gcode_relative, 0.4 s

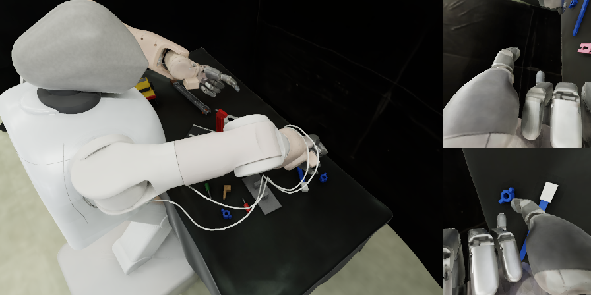R 605 -326 61, 32 -64 -70, -90 -44 0, 22, tips -44 -81 198, -41 -109 196, -22 -78 97, -3 -80 91, 16 -85 80. L 521 46 226, 32 -94 -11, 45 25 -86, 51, tips -49 67 198, -47 129 199, -25 78 97, -3 80 93, 15 86 83. Camera -18 -594 950, 36 49 -79, 80 -61 -1

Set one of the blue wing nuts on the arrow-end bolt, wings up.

T1 G91 G1 X7.7 Y-13.8 Z-16.4 A-0.2 B-0.2 C-0.2 S55.5
T1 M100 (thumb) -8.6 15.8 3.8
T1 M100 (index) -7.5 -19.9 4.9
T2 G91 G1 X0.0 Y0.0 Z0.0 A0.0 B0.0 C0.0 S53.3
